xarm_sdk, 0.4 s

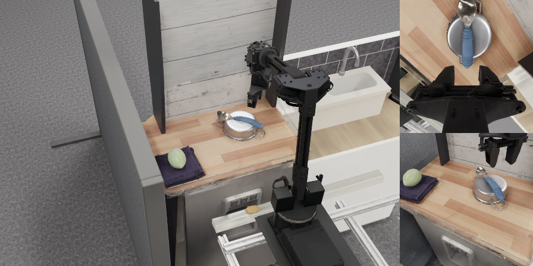R 322 -39 123, -3 0 -100, 77 -64 -2, 38. Camera -561 416 978, 67 -23 -71, -33 -95 0
arm.set_servo_cartesian([322.3, -38.6, 122.8, -178.7, 1.0, 50.3])
arm.set_gripper_position(576)

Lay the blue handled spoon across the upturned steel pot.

arm.set_servo_cartesian([322.3, -38.8, 124.4, -178.8, 0.9, 50.4])
arm.set_gripper_position(570)
